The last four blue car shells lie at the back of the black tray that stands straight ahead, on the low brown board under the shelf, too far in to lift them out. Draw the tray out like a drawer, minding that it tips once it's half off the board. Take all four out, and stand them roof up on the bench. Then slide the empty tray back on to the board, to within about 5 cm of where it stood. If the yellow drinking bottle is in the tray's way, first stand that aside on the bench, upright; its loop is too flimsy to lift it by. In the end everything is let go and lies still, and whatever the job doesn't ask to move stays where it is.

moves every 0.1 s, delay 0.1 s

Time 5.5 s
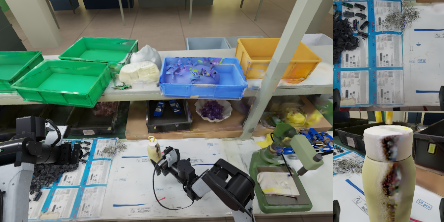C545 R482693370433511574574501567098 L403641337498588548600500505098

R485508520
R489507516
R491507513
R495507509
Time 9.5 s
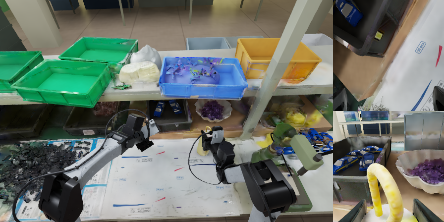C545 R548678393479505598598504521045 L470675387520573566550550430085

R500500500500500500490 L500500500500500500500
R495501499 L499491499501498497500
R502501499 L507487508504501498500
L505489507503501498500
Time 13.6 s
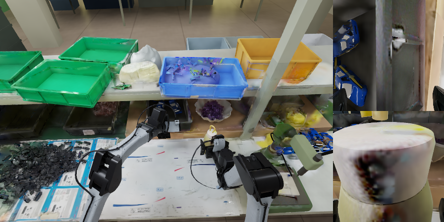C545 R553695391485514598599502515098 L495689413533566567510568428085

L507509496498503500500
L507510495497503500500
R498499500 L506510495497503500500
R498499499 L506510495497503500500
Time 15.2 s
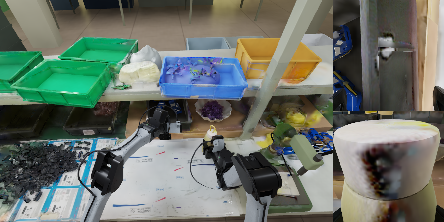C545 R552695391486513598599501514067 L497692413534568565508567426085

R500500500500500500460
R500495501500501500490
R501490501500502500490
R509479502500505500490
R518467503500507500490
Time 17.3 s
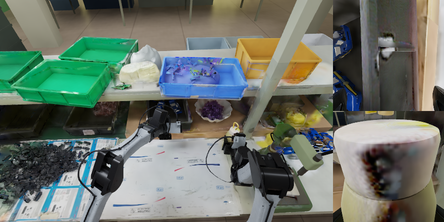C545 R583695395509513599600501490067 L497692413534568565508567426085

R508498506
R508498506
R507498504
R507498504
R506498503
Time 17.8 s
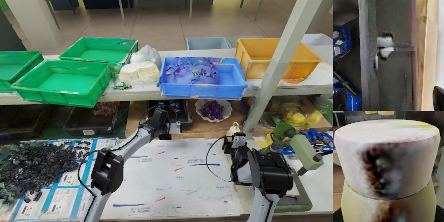C545 R583695396510513599600501490067 L497692413534568565508567426085

R504498501
R503498500
R502498500
R502498500
R502498500
R501498500
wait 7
R500498500500501500533 L500501498498500500493
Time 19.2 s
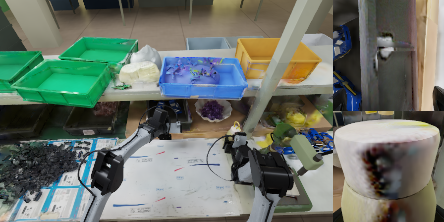C545 R584695396510513599599501489067 L497692413534568565508567426085

R501499500500501500533 L500501496497500500493
R500498500500500500526 L501501484493500499486
R496497501 L503499475490500498486
R494496501501498502500 L505495463485500497486
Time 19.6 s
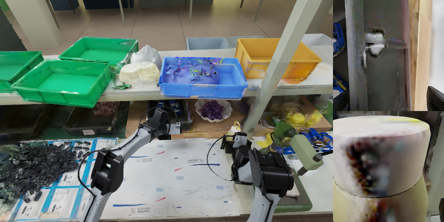C545 R586696396513514598599499487098 L496695410532572561508563422067

R494496501501498502500 L508487454482501495486
R495496501501498502500 L511489458484502495486
R496495498 L516493455483503494486
R496496496 L516496449480503494486
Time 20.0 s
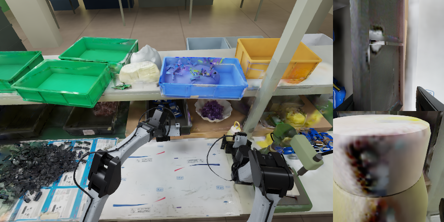C545 R586695396513514598599499487098 L495692401531579552510552415047

R496498494 L517497450480503493486
R496501486 L519499447478503493486
R495502478 L518502443476503493486
R495504478 L517501448478504493486
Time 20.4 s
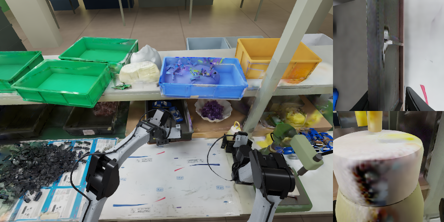C545 R586693395513512598599500486098 L496691391532586541512539409028

R494503472 L519501446477504492486
R493503465 L517500442476504493488
R493503466 L516498446478504494490
R492500468 L518498445481504494491
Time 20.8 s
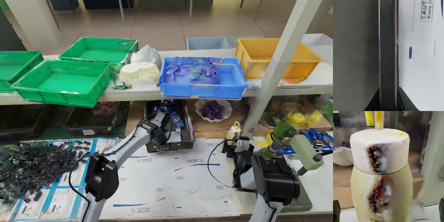C545 R585692386513512598599500486098 L497694377535592519514515402010

R490499467496498501500 L517494446485504493493
R490497468496498501500 L515494448486503493494
R488497474492498501500 L516496443487503494495
R487500478488497502500 L516499440490503495491
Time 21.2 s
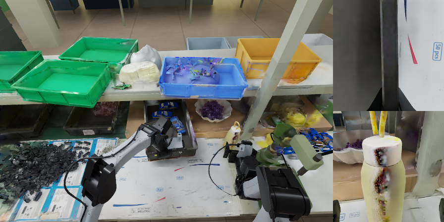C545 R584688378513514598599500487098 L499693368536592513514508401010

R487498480488496501500 L515500435491503495491
R487493483489496501500 L514502433492503496491
R486493486488496501500 L512503435493503496491
R486487490490496501500 L511505438493502497491
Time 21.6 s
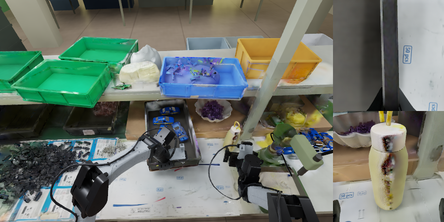C545 R581688371511532594599499489098 L501695353538592513513508401010

R486477494493496501500 L509507439494502497490
R486478495492496501500 L509509440495501497490
R487480495492496500500 L507509443495501497490
R487480496491496500500 L506512444495500497490
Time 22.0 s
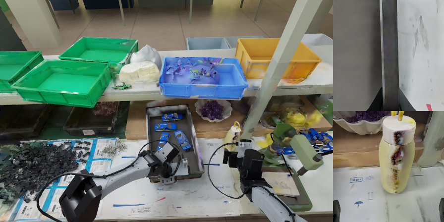C545 R578683367508545589600499492098 L503698339537591516511512401010

R486481495490496501500 L505515445496500498490
R487481496491496501500 L505515448496500498490
R488481496492496501500 L504514451495500498490
R488484497493497501500 L503513457495499497490
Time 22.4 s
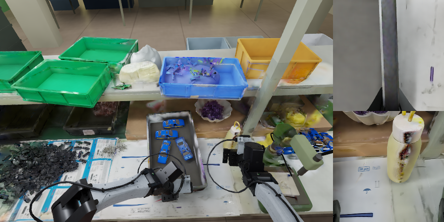C545 R574677363504559581600498496098 L505705325537591521510518402010

R488486498494497501500 L503511462494499497490
R490489499495497501500 L502510465493499498490
R492492499496498501500 L501512468493500499491
R492493499495498501500 L499511477492501500491
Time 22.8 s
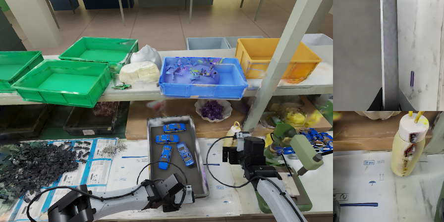C545 R572673361503564577600498498098 L507706319539589524512521403010

R491495499494498501500 L497511485492501501491
R491494500495498501500 L496511489492502501491
R492497500494498501500 L496511492492502501491
R492499500493498501500 L496511494492502501491
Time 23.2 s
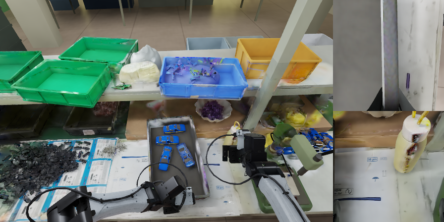C545 R571669360501567574600499499098 L507706318540589524513521403010

R492499501493498501500 L497511496492502501491
R492500502495498501500 L497511496492502501491
R494503503497499501500 L497511496493502502491
R495506503 L497511496493502502491
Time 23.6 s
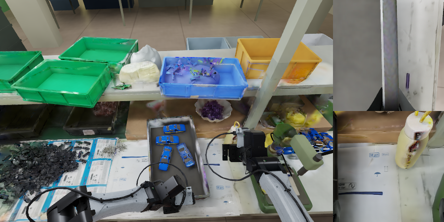C545 R570667359501571571600499500098 L507706318540589523512520403010

R495507503 L498510496493502502491
R495507503 L498510496493501502491
R496507503 L498510496493501501491
R497505502 L498510496493501501491
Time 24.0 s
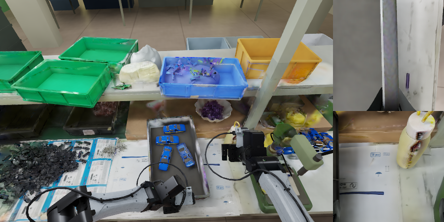C545 R569668359500572569600499501098 L507706318540589523512520403010

R498502501 L497511496493502502491
L498510496493502502491
L498510496493501502491
L498510496493501501491
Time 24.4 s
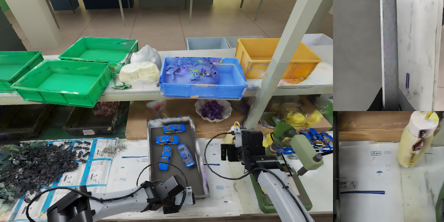C545 R569669359500572569600500501098 L507706318540589523512520403010

L499510496494501501491
L497510496493501501491
L497510496493501501491
R500500500500500500468 L498510496494501501540
R500500500500500500468 L498510496494501501540
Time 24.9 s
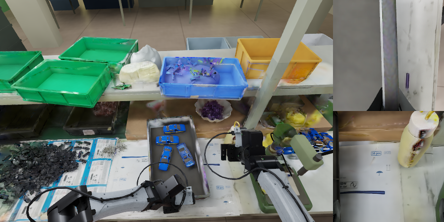C545 R569669359500572569600500501090 L507707318540589522511519402016

R500500500500500500485 L498507497495501501540
L501495500499500498520
L502493502501500498511
L502493502
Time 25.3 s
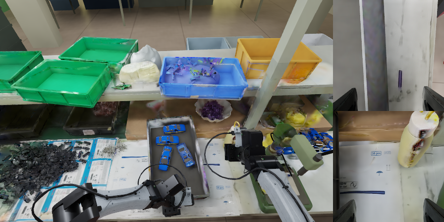C545 R569669359500572569600500501067 L506711317538591515510512401066

L501493503
L501494503
L501494502
R497500501500497499500 L501488502502498499500
R494500502500495499500 L501484502502497499500
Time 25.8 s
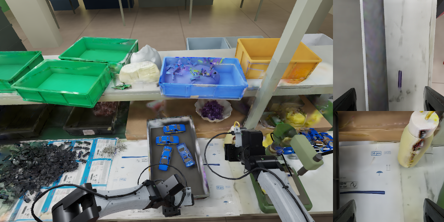C545 R569669359500572569600500501067 L506710317539591515510512401067

R486501505501489497500 L501471502502493499500
R479501508502482496500 L504457503503489497500
R469501512503474494500 L506443510504484495500
R462500515503468492500 L507436514505481494500
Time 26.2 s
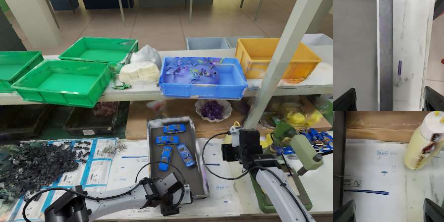C545 R564670361493573568599497514067 L504700317536591518518512402067

R456500517504463491500 L502451526505475493500
R454500518505460491500 L498467534505470493500
R455501519505459491500 L489484546504465494500
R456502520505458491500 L484492558504461495500
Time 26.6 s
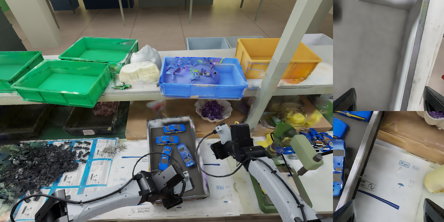C545 R552671367477573564589490544067 L504688322537588529538514409067

R458504522506457491500 L482495565504459495500
R461507522506457492500 L484499566504459495500
R464511523505456492500 L483502565504459495500
R466512524506456492500 L483502565504458494500
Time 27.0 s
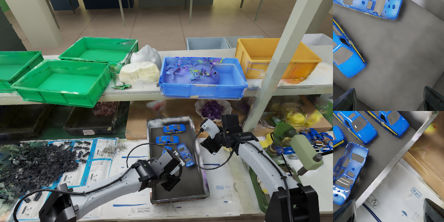C545 R541673376460575553564482574067 L498686341526586544571514431067

R469511525507458493500 L483501562505461494500
R473510525507460494500 L483502557504463495500
R478508521507466496500 L485503547503469497500
R481507518507471497500 L488504539503473498500
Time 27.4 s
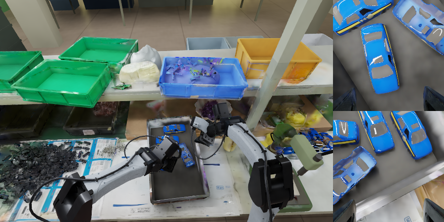C545 R532678387448578534527477594067 L492685361511583555594510466067

R486505510506478498500 L491504528503480498500
R488503507505483499500 L493504521503485499500
R492502502503489501500 L495504514502490500500
R495502500502493501500 L498505510501493501500
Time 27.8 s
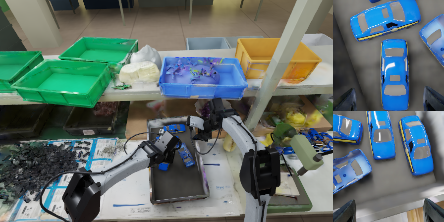C545 R529679390445579528510472596067 L490685367505581558598508481067

R496502499500495502500 L499507507500496502500
R497502499500496502500 L499507506500497502500
R496502500500497502500 L499507505500497502500
R497503500500497502500 L499507506501497502500
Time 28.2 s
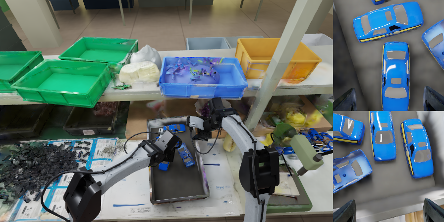C545 R529679390445579527508472596067 L490685367504581558598507483067

R498503500 L498506504500498502500
R499503500 L499503503
L500500502
hold
